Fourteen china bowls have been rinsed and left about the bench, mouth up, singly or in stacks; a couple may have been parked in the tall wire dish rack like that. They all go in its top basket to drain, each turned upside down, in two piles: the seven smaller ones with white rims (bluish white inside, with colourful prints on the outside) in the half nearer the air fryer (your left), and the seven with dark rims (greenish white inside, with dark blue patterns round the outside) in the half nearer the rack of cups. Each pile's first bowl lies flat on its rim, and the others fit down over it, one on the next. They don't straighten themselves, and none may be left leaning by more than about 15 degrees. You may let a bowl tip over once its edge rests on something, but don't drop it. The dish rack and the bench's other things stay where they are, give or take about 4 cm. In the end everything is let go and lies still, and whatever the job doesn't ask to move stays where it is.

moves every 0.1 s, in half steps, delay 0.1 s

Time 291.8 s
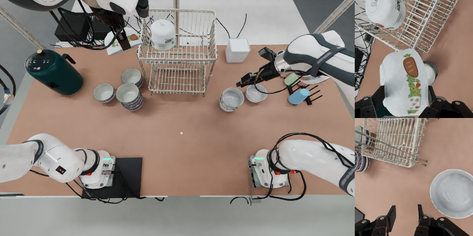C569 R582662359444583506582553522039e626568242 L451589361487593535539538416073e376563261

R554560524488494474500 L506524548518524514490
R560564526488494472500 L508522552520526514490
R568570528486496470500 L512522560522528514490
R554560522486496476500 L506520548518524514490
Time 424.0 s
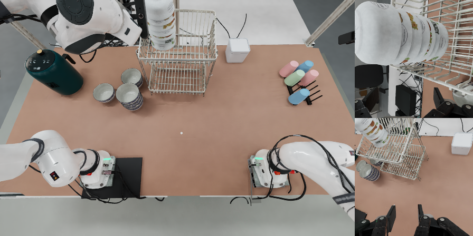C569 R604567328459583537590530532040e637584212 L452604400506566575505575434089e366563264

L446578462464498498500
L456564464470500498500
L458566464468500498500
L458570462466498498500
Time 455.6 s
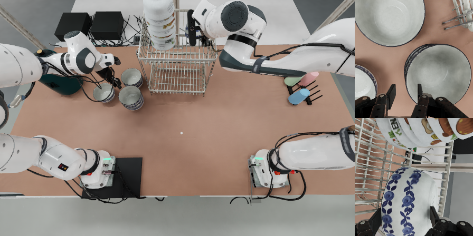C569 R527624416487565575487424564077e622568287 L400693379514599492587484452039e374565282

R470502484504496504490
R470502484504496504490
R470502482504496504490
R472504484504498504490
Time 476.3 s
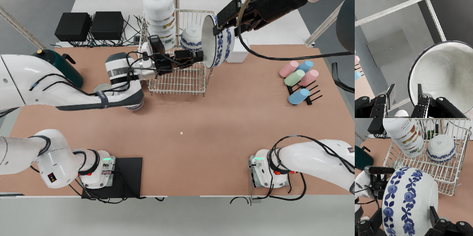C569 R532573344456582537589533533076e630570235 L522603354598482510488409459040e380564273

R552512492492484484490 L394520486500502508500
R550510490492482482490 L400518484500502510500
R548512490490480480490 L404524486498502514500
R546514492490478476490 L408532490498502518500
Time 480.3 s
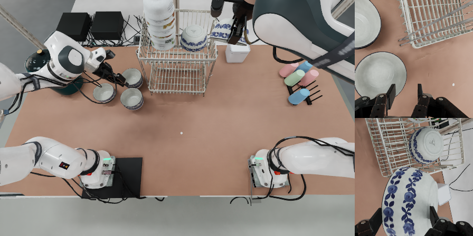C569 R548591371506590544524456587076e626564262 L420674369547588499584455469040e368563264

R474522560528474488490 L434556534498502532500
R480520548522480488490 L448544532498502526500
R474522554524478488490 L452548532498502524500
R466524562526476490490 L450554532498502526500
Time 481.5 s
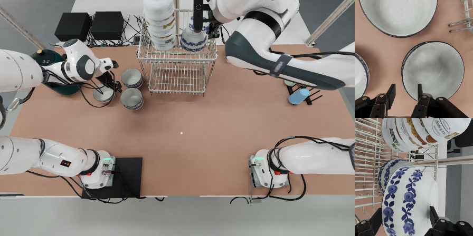C569 R530601399490570570495429570076e624565270 L399698374518598494593481469040e374565280

R460542560526486498490 L502526516
R468544548524490500490 L502516512
R474542536522494502490 L502508512
R478534524518494502490 L502502512
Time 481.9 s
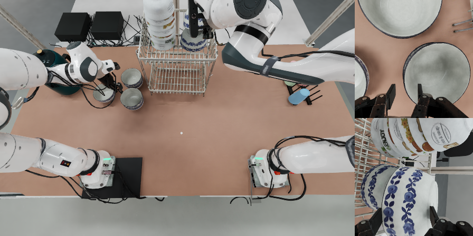C569 R525607408484561578490420560076e623566276 L399702375516598494593483469040e375565283

R484524516514496502490 L502502512
R488518510514498502490 L502502512
R490516506514498502490 L502502510
R490518504512498502490 L502502508
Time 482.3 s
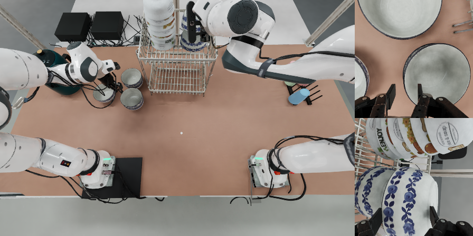C569 R524610411482556581490417556076e622566279 L399701375516599495593483469040e375565283

R492522504512498502490 L500502506
R492524504512500502490 L498502506
R492522504510500502490
R492516502508498500490
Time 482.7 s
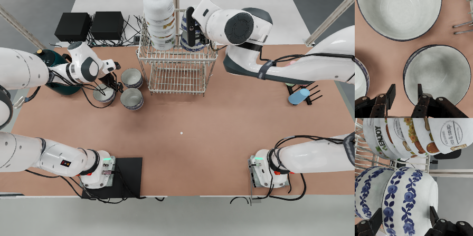C569 R523612412482552584491415551076e622566279 L399702376516599495593483468040e376565284

R490510500
R492504500
R492502498
R492502498
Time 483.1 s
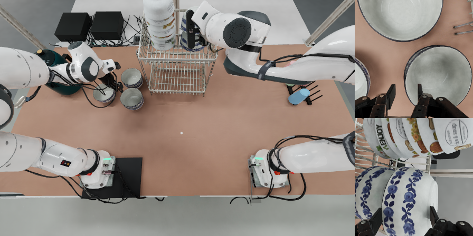C569 R523613412482552584490414551076e622566280 L399702377516599495593484468040e376566284

R492502498
R494504498
R496504498
R498502500
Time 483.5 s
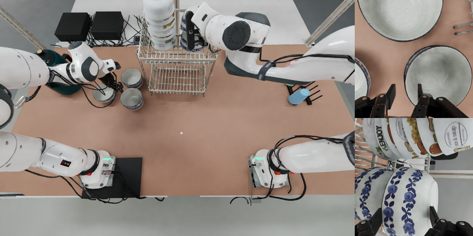C569 R522614412481550585490413549076e622566280 L399702377516599495593484468040e376566284

R498500500
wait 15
R500506502 L502510498
R500514504 L502520498
R500526506502500502490 L502536498
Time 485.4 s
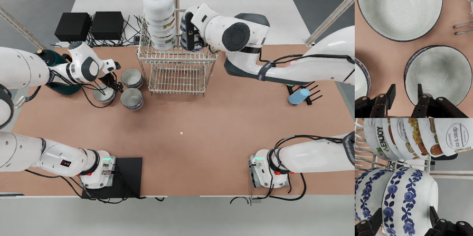C569 R522614412481550585490413549076e622566280 L399702377516599495593484468040e376566284

R498538506504500502490 L504550500
R498546506 L506558502
R498550502 L508562504
R500546498500498500490 L510554506
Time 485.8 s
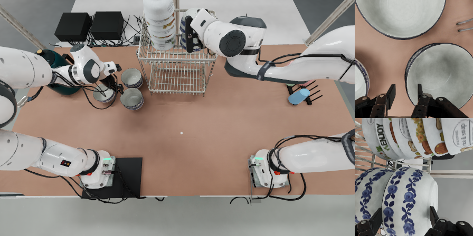C569 R522618413482547586491412547076e622567282 L399706376515599494593484467040e376566287

R502540496 L510544506
R502528494 L510530506
R504524492 L510520506
R504522492 L510514508
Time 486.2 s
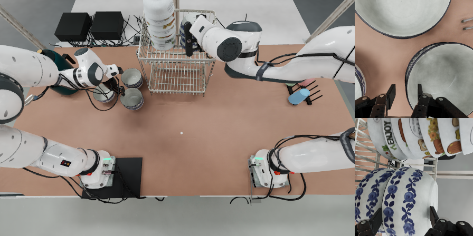C569 R522623414481547586491412546076e621568285 L399711376514599494593485467040e378567290

R504522492 L510512508
R504524490 L510512508
R504526490 L510512506
R504522490 L508512506
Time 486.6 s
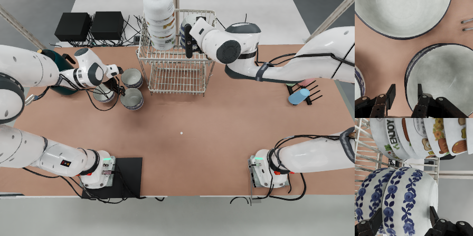C569 R522625414481547586491412546076e621568285 L399711376515599494593484467040e378568291

R504520490 L504510502
R504514492 L502506502
R504512492
R504510492
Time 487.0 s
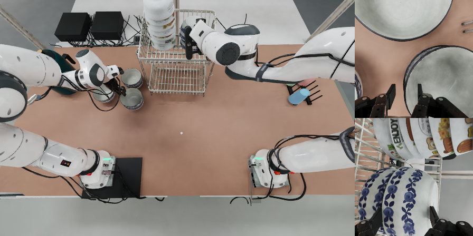C569 R522626414481547586491412546076e621568285 L400713376516599495593484468040e378568292

R504508492 L502496502
R504508492 L502496502
R504508492 L502496502
R504508492 L502496500
R504504494 L502496500
R504500496
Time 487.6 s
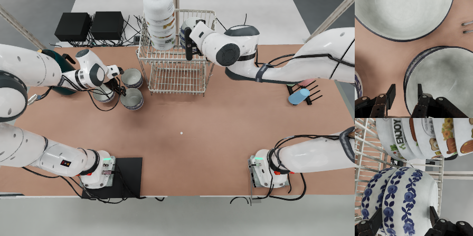C569 R522628413481548586491412547076e621568285 L400713377516599495593484468040e378568292

R504498496
R502496496
R502496496
R502496496
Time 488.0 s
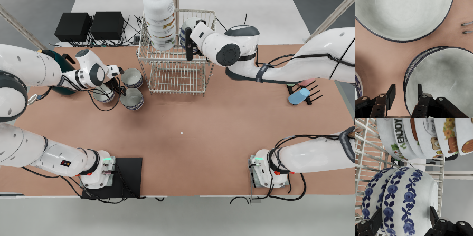C569 R522628413481548586491412547076e621568285 L400713377516599495593484468040e378568292

R502496496
R502496496
R502496496
R502498496
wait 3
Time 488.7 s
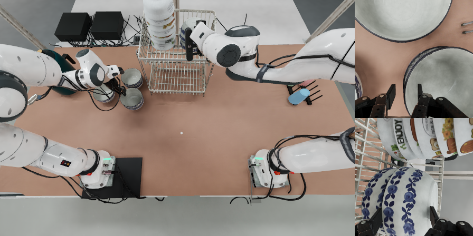C569 R522627412481547586491412547076e621568285 L400713377516599495593484468040e378568292

hold
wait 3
R500500502500502500514 L498498498498500500460
R500500502500502500513 L498498498498500500460
R500500502500502500513 L498500500500498500462
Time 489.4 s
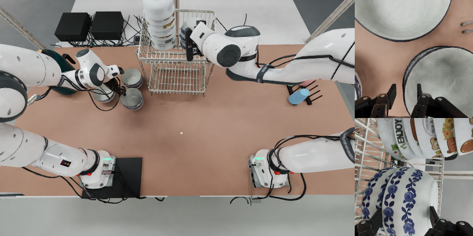C569 R522628412481547586491412547079e621567284 L400713376516599494593483468021e378568292

R500500502500500500510 L498500502500498500479
R498504502 L498500502500498500494
R498508502 L498500502500500500494
R498510502 L498500502500500500494
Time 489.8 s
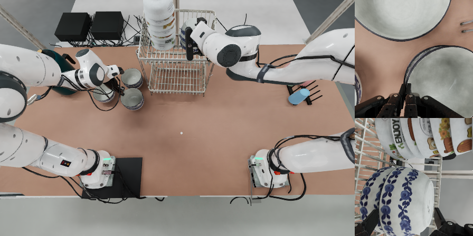C569 R522626412481547586491412546089e621567284 L400713376516599494593483468006e378568292

R498510502
R498510502
R498510502
R498510502
R498508500 L500490502
R498508500496500500500 L500478502
R498506498494500500500 L500454502
R498504496492500498500 L502430500
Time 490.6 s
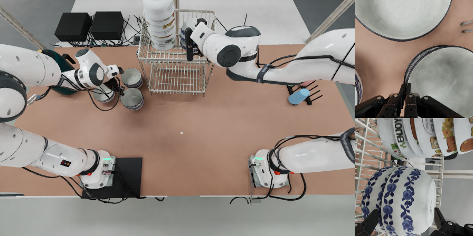C569 R523628412481547586491412546089e621567284 L400712376516598494593483468006e378568290

R498504496488500498500 L506406496502500494494
R498502494488500496500 L506394490504498492494
R498500494490498496500 L504404486504498492494
R498498494490498496500 L508406480504496484494
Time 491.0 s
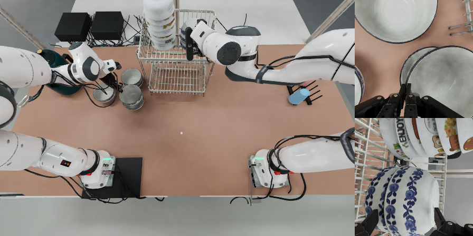C569 R523629412482551584492414550089e621567284 L402699377521598494592479467006e375565283

R498496494490498496500 L514408474504496478494
R498496494490498496500 L518416470504496474494
R498492494490498496500 L520412466504498468494
R498490492490498494500 L522410462506500464494
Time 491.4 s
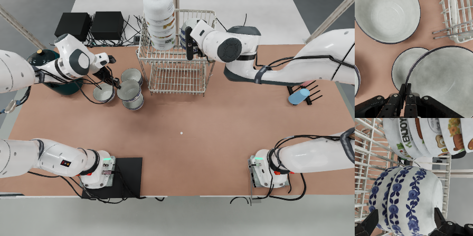C569 R523630411482554582491416553089e621567284 L405688375530595496590470469006e372564274

R498488492490498494500 L522412464506500464494
R498478488490498496500 L522408464508500464494
R498470482490498496500 L526406462508498464494
R500464480492498496500 L526410464508498464494
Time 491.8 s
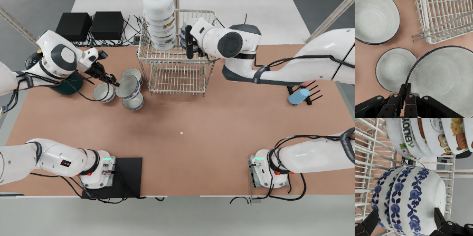C569 R523630411482558579490419557089e621567284 L408675371547588497583454469006e368563264

R506440468494500496500 L530398460508498458494
R510422456 L534386456508496452494
R512402442496504502500 L538374454510496448494
R514392432494508508500 L540366452510496446494
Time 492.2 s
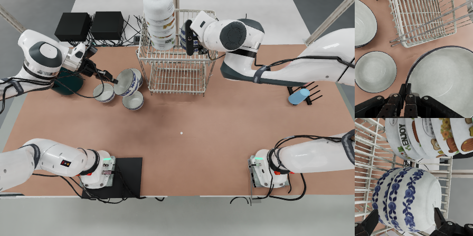C569 R523624408482561577491421560089e622567280 L413660366565576499572438468006e363564254

R518398422488516514500 L546366452510496446494
R518408416484522520500 L552370452510496448494
R516424420480522522500 L562392460508496454494
R514434426480522524500 L572412466506496460494
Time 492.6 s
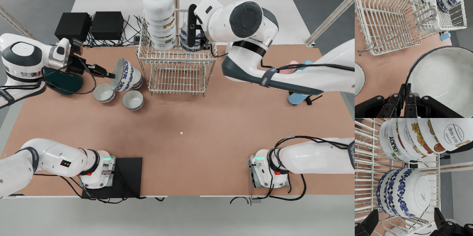C569 R525609397484564575506425566089e624565269 L421638360585553504551421466006e358567243

R510448438480520522500 L568434474504496468494
R510454444480520524500 L576452482504496474494
R508456446480520524500 L582462490504496478494
R506454444480520524500 L588468496504494482494
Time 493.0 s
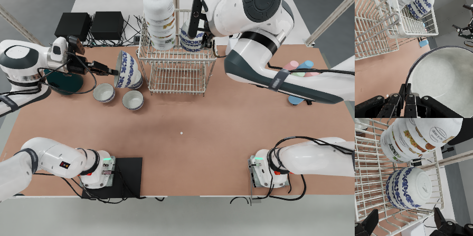C569 R526603390485568571519431570089e625565263 L431629356592540504538415465006e355569238

R504462456484516518500 L566482500502494488494
R504462452484514518500 L568484500502494490494
R504462450484516520500 L570482504502494488494
R504458444482518524500 L582480506502492486494
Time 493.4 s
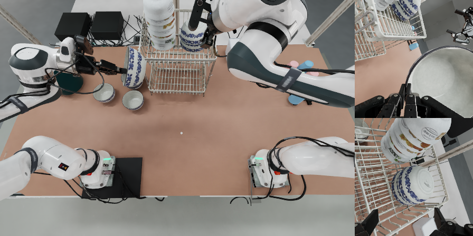C569 R527598384485573567533440573089e626565260 L443624355595531504530412464006e353569239

R504462452486514520500 L568488506502494490494
R504460448484514520500 L572492506502494492494
R504460446482514522500 L576492510502494490494
R504456442480516524500 L588490514502494488494
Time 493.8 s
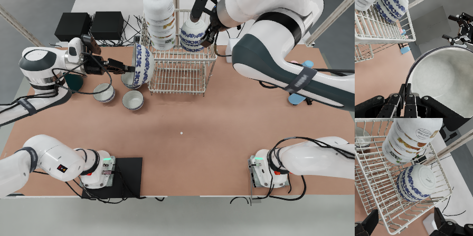C569 R528594379484575564544447573089e627565258 L453620353597524505524410463006e353569241

R502462450484512518500 L574498516500494492494
R502460448484514520500 L578500518500494494494
R500462444482514522500 L582494522500494492494
R500458440480516524500 L594486522502494490494
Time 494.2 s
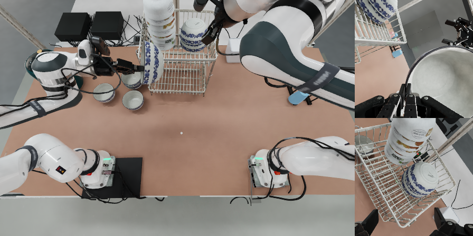C569 R529589373482578560556458571089e628565255 L465617352599516506517409462006e354568244

R500464448484512520500 L578492522500496494494
R500460448484512520500 L582494524500496494494
R500460444484514522500 L586492526500494492494
R500458438480516524500 L596488526502494490494
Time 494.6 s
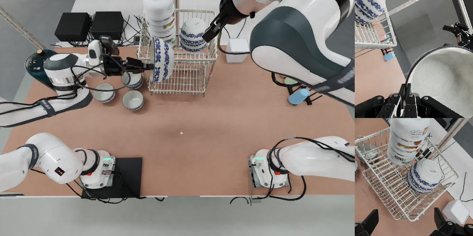C569 R529584367480580556566469568089e629565253 L476613352599508506510408462006e357566249

R500464448484512520500 L582496522500494494494
R500462446484512520500 L586496520500496494494
R498460444482512522500 L590494522500494492494
R498458438480514524500 L598490522500494490494
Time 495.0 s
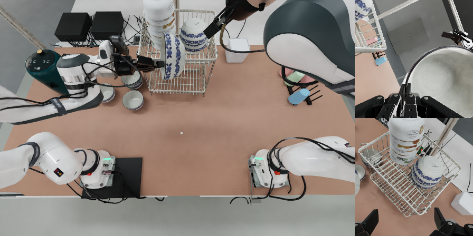C569 R530580362478582553573478564089e630565252 L486610351600502506505408461006e361565253

R498462446484510520500 L584498520500496494494
R498462444484510520500 L588498520500496494494
R496462440484512522500 L592496522500496492494
R498458436482514524500 L602492520500494490494
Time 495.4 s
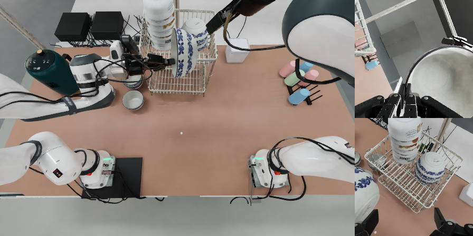C569 R531575357475583549580489559089e631565250 L497607351600495507498408460006e366564258

R498464444484510520500 L586498518500496494494
R498460442484512522500 L592500516500496494494
R498458440482514524500 L590500518500496492494
R496458438482514524500 L592498518500496492494
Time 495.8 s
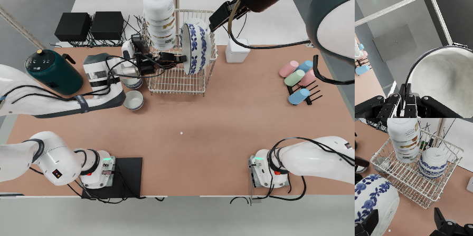C569 R531571351471584546586501552089e632566248 L508603351599488507492409459006e371563263

R496464446484508520500 L576504516498496494494
R496466446486508520500 L570506516498498496494
R496468448484510520500 L560508516498498496494
R496468448484510520500 L556506514
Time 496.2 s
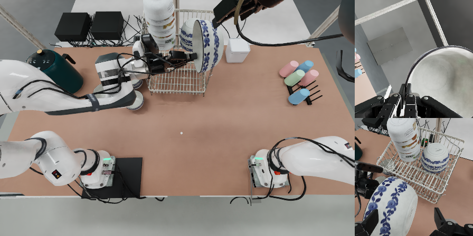C569 R532566345467584543589514543089e633566246 L518600352598483508488410459006e377563268

R496470450486508518500 L552508512498498496494
R496476460490504514500 L542510512
R496484462490504516500 L532514512
R496490462488506518500 L522516512
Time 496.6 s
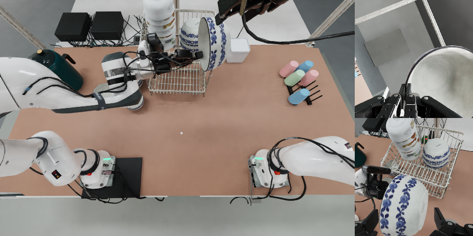C569 R532563342464584541591521536089e633567244 L523599352598481508486410459006e380564270

R496492466488504516500 L518516510
R498502472492502512500 L516516510
R498512478494500508500 L516516508
R496518482496498508500 L512512506
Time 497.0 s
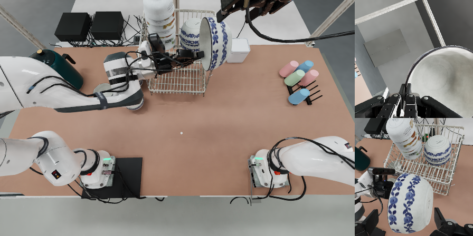C569 R532562340461584539591527532089e634567244 L524600353598481508486410459006e381564271

R494516482496498506500 L508508504
R494510482498496508500 L502502504
R494502482500496508500
R492498482500496508500 L496498500
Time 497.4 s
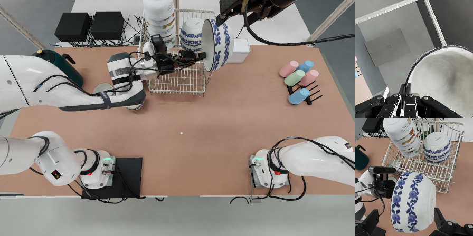C569 R533564340462584538591528531089e634567243 L525601353598481508486410459006e382564273

R494498480500496506500 L496498500
R492498480500496506500 L496500500
R496498484500496506500 L496500498
R498500490 L496498498
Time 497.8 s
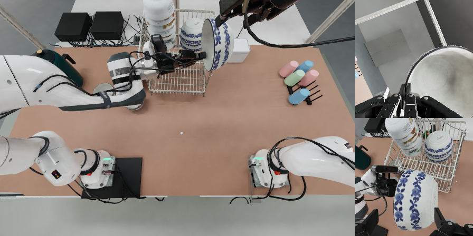C569 R532564339460584537590530531089e634567242 L525602354598481509486410459006e382564273

L496498498
L496498498
R500500506 L496496498
R500500506 L496496498
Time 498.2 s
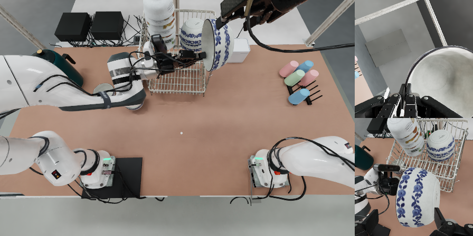C569 R532564337458583537590531531089e635568240 L525602354598481509487410459006e382564273

R500498506 L496496498
R498498504 L496498498
R498498504 L496498498
R496498502 L496500498
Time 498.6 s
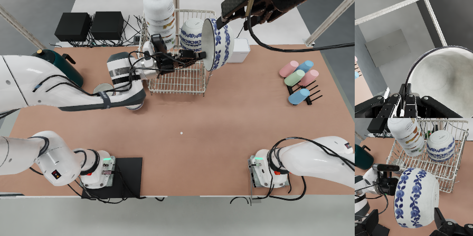C569 R532564338458583537590531532089e635568240 L525601353598481509487410459006e382564272

R496498502 L496502498
R496498502 L496502498
R496498502 L496504498
R496498502 L498504498
R496498502 L498502498
R496498502
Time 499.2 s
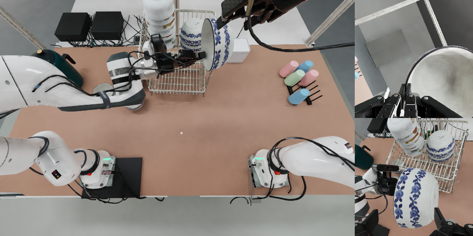C569 R532564338458583537590531532089e635568240 L525601353598481509487410459006e382564272

R496498500
R496498500
R496498500
hold
hold
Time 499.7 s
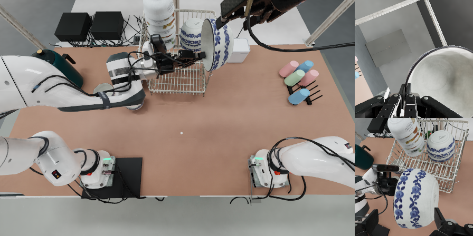C569 R532564338458583537589531532089e635568240 L525601353598481509487410459006e382564272

hold
hold
hold
hold
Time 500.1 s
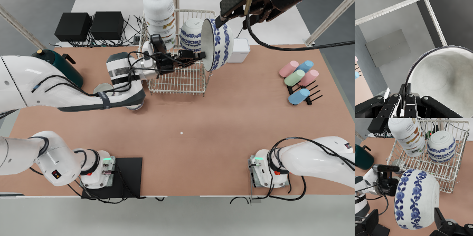C569 R531564338458583537589531533089e635568241 L525601353598481509487410459006e382564272

hold
R502508500
R502514500
R502522502
R502532504500502500500
R502538508
R500538510
R502530508
